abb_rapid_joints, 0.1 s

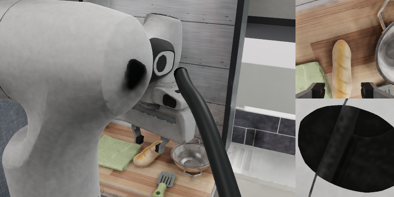R joints 0 14 1 -162 10 166 51, 319 1 46, -17 4 -99, -26 -97 0, 46. Camera -254 -236 463, 83 35 -44, 39 -92 0
MoveAbsJ [0.2,14.4,1.0,-161.6,10.0,166.1,51.4], vmax, fine, tool0;
g_MoveTo 46.4;

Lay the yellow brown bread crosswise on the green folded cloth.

MoveAbsJ [-0.7,16.6,1.8,-160.9,10.9,167.8,50.5], vmax, fine, tool0;
g_MoveTo 47.5;
